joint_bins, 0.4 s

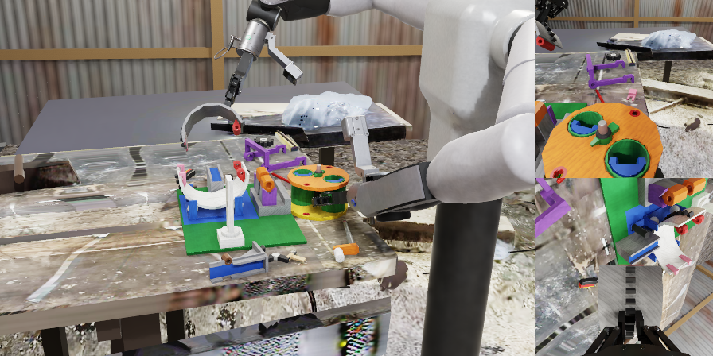R joints 115 71 -121 -91 -32 -50 17, 496 -256 180, 40 52 -76, 1 82 57, 11. L joints -61 58 112 -117 -47 -8 -5, 273 -26 34, 18 -90 -40, -98 -20 1, 66. Camera 489 1137 531, -6 -93 -36, -100 6 0

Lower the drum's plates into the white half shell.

128 128 128 128 128 128 128 0 135 127 119 128 129 134 127 90
